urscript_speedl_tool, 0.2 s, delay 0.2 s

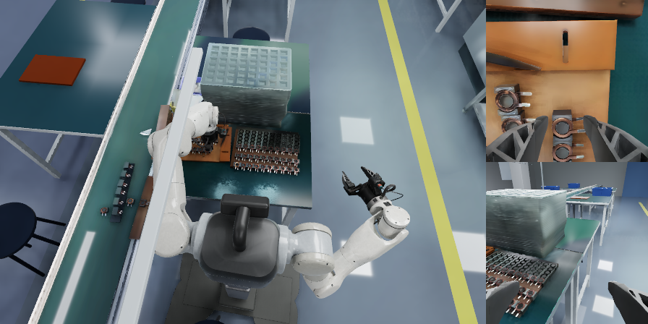R 450 984 511, -27 26 93, 96 1 28, 82. L -143 1175 748, 0 100 0, -5 0 -100, 34. Camera 1243, 1 87 49, 100 -2 0

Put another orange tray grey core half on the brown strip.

speedl(in_tool([0.000, 0.000, 0.000, 0.00, 0.00, 0.00]), a=5) # right
rq_move(0) # right
speedl(in_tool([-0.001, -0.001, -0.004, 0.00, 0.00, 0.00]), a=5) # left
rq_move(150) # left
